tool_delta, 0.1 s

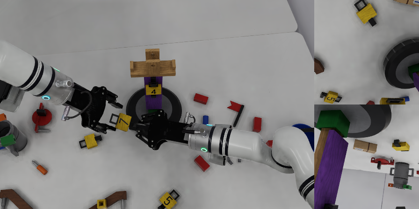R -48 640 279, -91 28 29, -25 19 -95, 11. L -99 595 283, 55 83 3, 24 -19 95, 46. Camera 799, 0 89 46, 100 0 0

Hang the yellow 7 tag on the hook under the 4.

R500500500500500500489 L500500528502498501501
